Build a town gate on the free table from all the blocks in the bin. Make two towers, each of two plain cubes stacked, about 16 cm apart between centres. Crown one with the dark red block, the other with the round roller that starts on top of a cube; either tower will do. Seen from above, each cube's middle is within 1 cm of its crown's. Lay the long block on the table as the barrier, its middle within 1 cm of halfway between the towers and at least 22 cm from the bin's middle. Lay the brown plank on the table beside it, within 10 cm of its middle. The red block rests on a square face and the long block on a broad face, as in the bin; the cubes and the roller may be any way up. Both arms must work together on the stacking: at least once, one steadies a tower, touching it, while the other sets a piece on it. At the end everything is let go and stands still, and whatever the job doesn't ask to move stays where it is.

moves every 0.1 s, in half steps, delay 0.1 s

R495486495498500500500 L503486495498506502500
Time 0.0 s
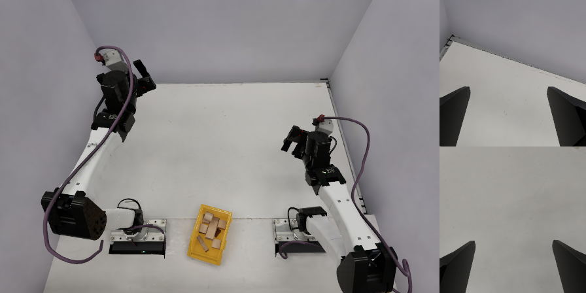C562 R570704361509551586595522477093 L424655399482517597595477522093

R488472490496500501500 L504472489497510505500
R472468474490500499500 L517480475495524509500
R457456466488500500500 L527488464496538515500
R449460455486502502460 L533514451493548519500
R452474447482506501460 L536532446491552522500
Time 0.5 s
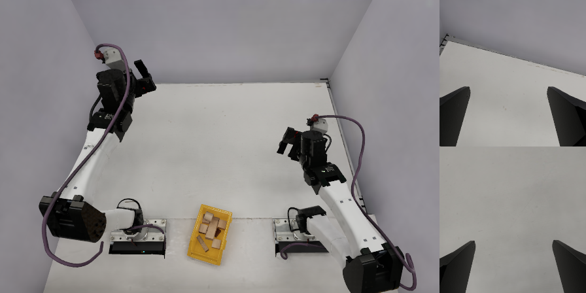C562 R564702357505557582596520480087 L426653396490519598597480513093

R457490440478510501468 L542550445487556524460
R458496437476512500495 L547558449487558524460
R461494439478514499500 L547560449487560524467
R461498441478516499500 L547556447489560524495
R463498443478516499500 L546552445489560524500
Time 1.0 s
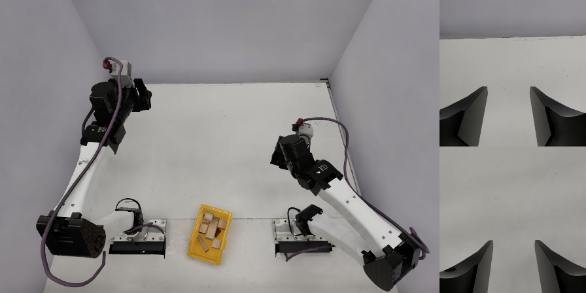C562 R551702346501569573597518482050 L431660387516526595599492485051

R463496445480516499500 L548552442491562524500
R461494445480516499500 L548554442489562522500
R458494446480514499500 L546558441489562522500
R455496444480514499500 L545558439489560522500
R453496442480514499500 L545560437489560522500
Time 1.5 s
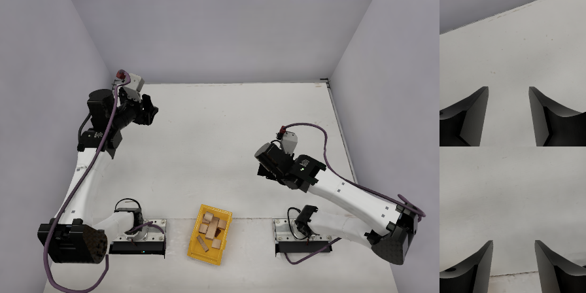C562 R540705334501580559597514479050 L438668378541535584590501456050

R453496440480514499500 L547560432489562520500
R451492441478512501500 L549558432489562520500
R448494439476512502500 L546560430489562520500
R446498435474510502500 L545562433489562520500
R442500434474508502500 L545562433489562518500
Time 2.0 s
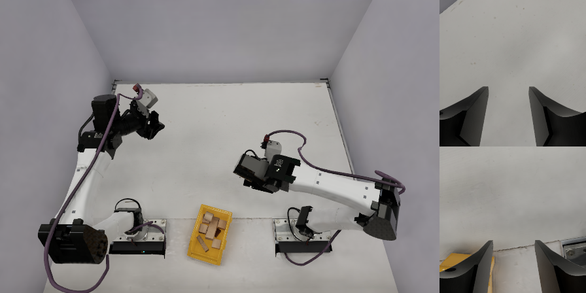C562 R528707323503588547597509476050 L443677369559546566571509430050

R441500432474508502500 L547558432487562518500
R441498432474508502500 L549552432488562516500
R441498432472506502500 L547546432488562516500
R441498432472506502500 L543542433490562516500
R441498432472504500500 L540542431490562516500
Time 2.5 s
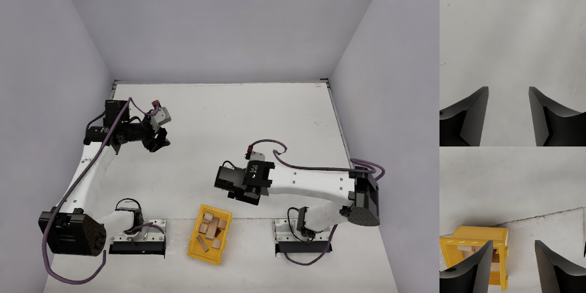C562 R515710311502595532596507474050 L450688360569560541544509411050

R439498430472504500500 L540544429490560514500
R437498429470504500500 L540544429488560514500
R439498428470504500500 L538542430488558512500
R441498430472502500500 L537538434488556512500
R458494448480502499500 L525526448489542508500
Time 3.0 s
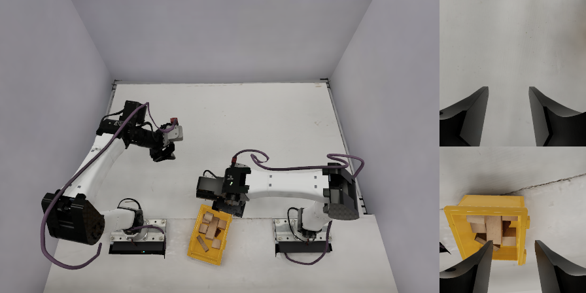C562 R502712299501599516596503474050 L456697350570570513511507401050

R463494453482502499500 L521524452491538507500
R467494458482504501500 L516522457491534509500
R466494461484502500500 L516524457491532509500
R470496464486502500500 L512520462491528507500
R473496470488502500500 L507520469493522505500
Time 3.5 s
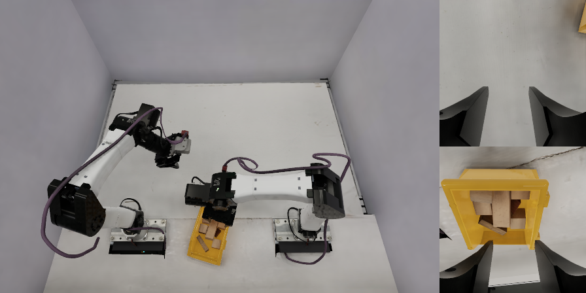C562 R495714291501600505596500474050 L460702344567575496490503401050

R478496475490502501500 L506520473493518505500
R481498479492502501500 L506520475492516503500
R483498480494500501500 L506522473490514503500
R483498482494500501500 L504524473490512503500
R483498482494500499500 L504526471490512503500
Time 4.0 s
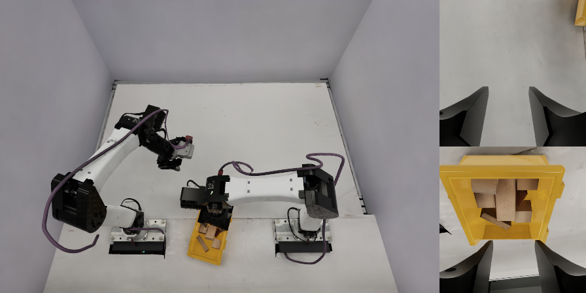C562 R491716288501600500596499474050 L462704342564576490481503402050

R483496484 L504526471488512504500
R486492486 L502522473490510501500
R490490489 L503518477490508501500
R495488493 L501514478492506501500
R495488495 L501512480492506501500
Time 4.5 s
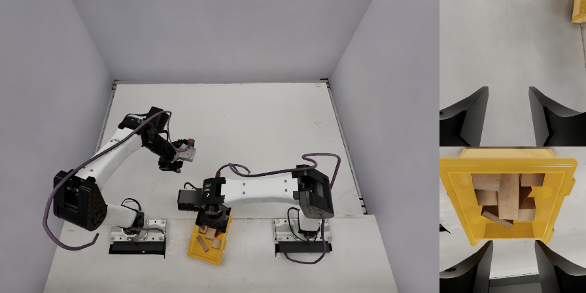C562 R490717286501600498597499474050 L462706341562577488478502403050

R497488494 L501512480492504499500
R497488494 L501512480492504499500
R499490494 L501510482492504499500
R505494495 L502504486494504499500
R510500499 L502500490494502499500
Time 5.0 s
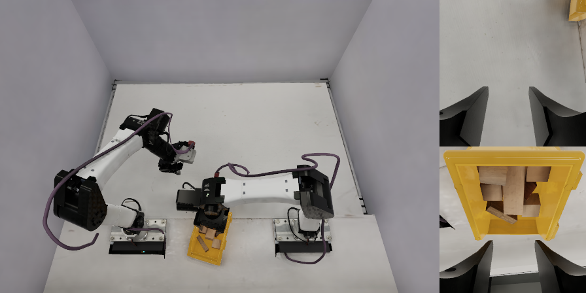C562 R488716286499600498596500474050 L462708340561578486476501403050

R508502499 L503498491
R506502501 L503498493
R502500500 L503496495
L504496497
L502496500
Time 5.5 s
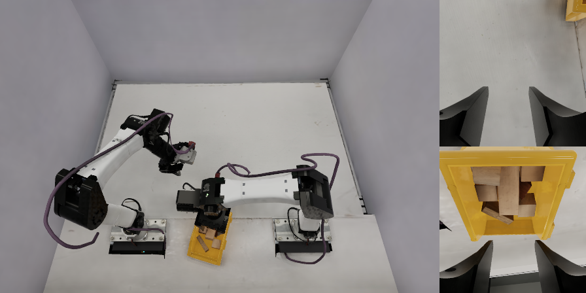C562 R489716286501600497596498473050 L462708339561577484475499403050

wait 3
L501498504
L501498504
L501498504
L501498504
L501498504
R493506495498500502500 L501498504
R488514488 L501498504
R488532490
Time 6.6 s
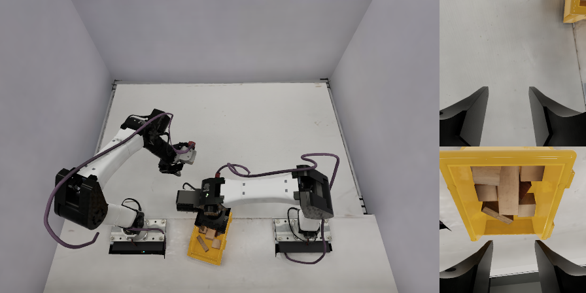C562 R489716285501600497596498474050 L462708339562577483475498403050

R491548493
R496564499
R504572501
R504562501
R502554502500504500500
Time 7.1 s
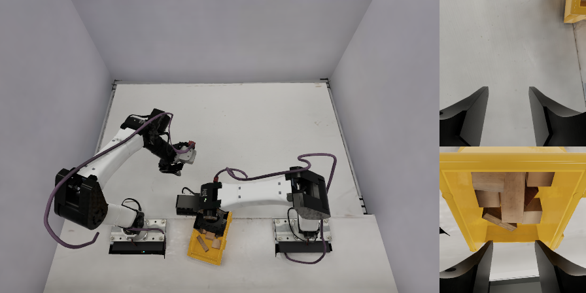C562 R488722284500600497597499474050 L462708339562577483475499403050

R503546504
R505546503
R507540503
R507538503
R509536503
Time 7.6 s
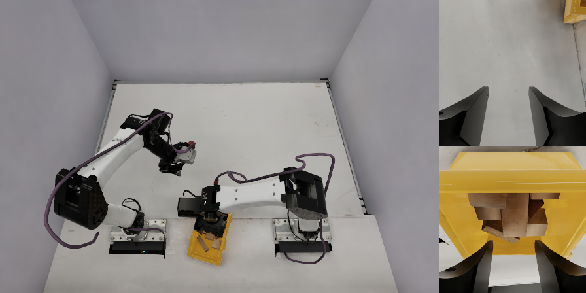C562 R487728284499600497596500473050 L462708339562577483475499403050

R510534502
R512536502
R512538502
R512532502
R512528502
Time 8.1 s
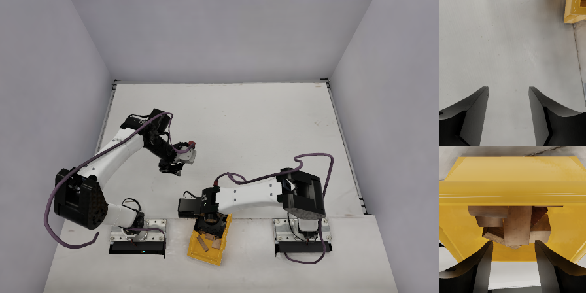C562 R487731284498600497596501473050 L462708339562577483475499403050

R512522502
R514520502
R514520502
R516520502
R514518502
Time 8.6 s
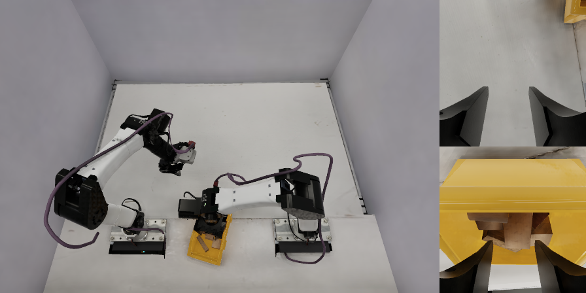C562 R487732284498600497596501473050 L462708339562577483475499403050

R509512503
R503506504
hold
hold
hold
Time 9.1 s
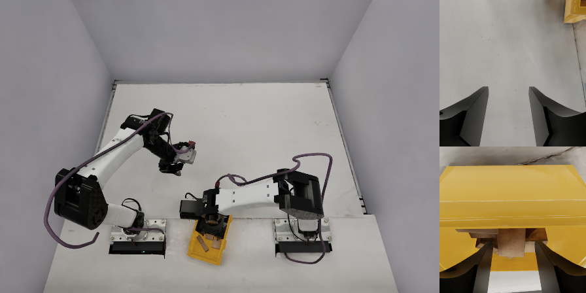C562 R488734284500600497596499473050 L462708339562577483475499403050

hold
R500500500500500500466
R500500500500500500466
R500498500500500500475
R500498500500500500486
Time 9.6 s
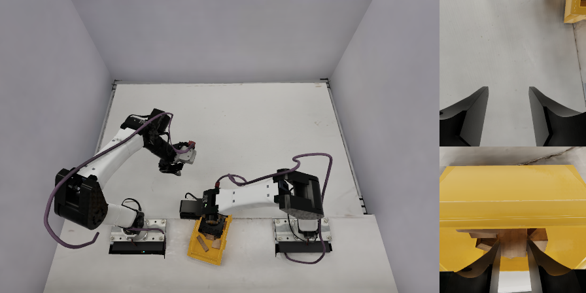C562 R488734284500600497596499473031 L462708339562577483475499403050

R500498500500500500486
R500498500500500500486
R500494488 L499488492
R499488478500498498490 L498478486
R495480464 L497470478
R491472453 L496468470
R489446451 L495474456
R488422461 L494482448
